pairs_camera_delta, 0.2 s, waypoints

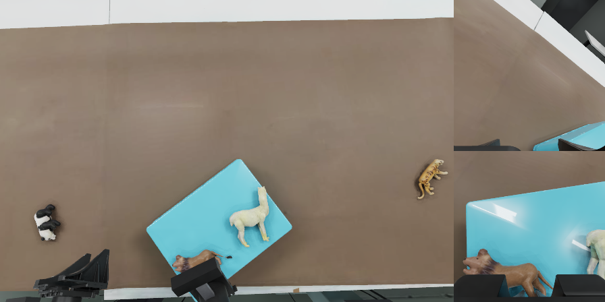R -36 280 696, -25 -47 85, 90 -44 2, 12. L -310 252 694, 0 -86 52, 79 -31 -52, 74. Camera 865, -1 -14 -99

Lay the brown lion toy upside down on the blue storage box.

R: position x=+10 y=+1 z=-1 rotation rx=+1.4 ry=+1.3 rz=-1.2 grip=-12 | L: position x=-38 y=-7 z=+11 rotation rx=-7.2 ry=-9.3 rz=-0.2 grip=-1
